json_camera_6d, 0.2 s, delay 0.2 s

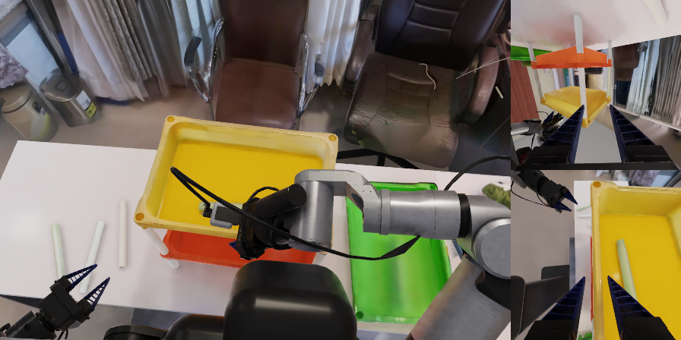R -49 140 835, -55 27 79, 14 -90 41, 43. L -398 267 972, 64 -57 51, -76 -56 32, 51. Camera 1204, -1 -49 -87
{"right": {"position": [-0.049, 0.140, 0.835], "rotation": [-0.822, -0.336, -0.460, 0.142, -0.903, 0.406], "gripper": 0.043}, "left": {"position": [-0.398, 0.267, 0.972], "rotation": [-0.104, 0.596, 0.797, -0.762, -0.563, 0.321], "gripper": 0.051}}

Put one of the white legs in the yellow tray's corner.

{"right": {"position": [-0.049, 0.115, 0.794], "rotation": [-0.817, -0.341, -0.465, 0.141, -0.900, 0.413], "gripper": 0.044}, "left": {"position": [-0.398, 0.267, 0.972], "rotation": [-0.104, 0.596, 0.796, -0.762, -0.562, 0.321], "gripper": 0.052}}
